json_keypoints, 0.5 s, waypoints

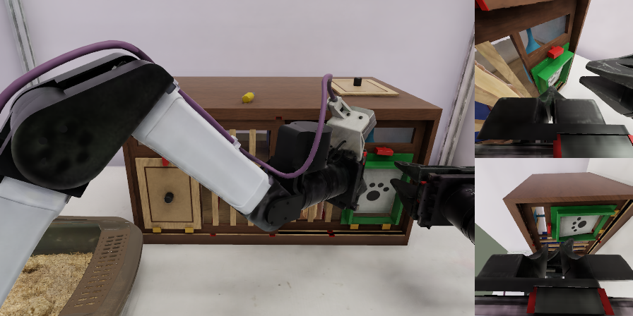R 328 -254 191, 100 0 -4, -4 -1 -100, 26. L 374 -204 148, 64 -76 -9, -77 -64 0, 0. Camera -145 6 425, 92 2 -40, 2 -100 0
{"right": {"points": [208.2, -254.2, 195.7, 329.0, -253.4, 214.1, 327.2, -253.8, 168.2]}, "left": {"points": [297.3, -112.2, 158.8, 366.5, -210.2, 148.5, 381.8, -197.4, 148.5]}}

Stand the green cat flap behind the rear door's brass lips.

{"right": {"points": [220.2, -252.1, 201.9, 340.2, -250.4, 224.5, 340.1, -250.4, 178.8]}, "left": {"points": [297.5, -112.1, 158.8, 366.5, -210.2, 148.5, 381.9, -197.4, 148.5]}}
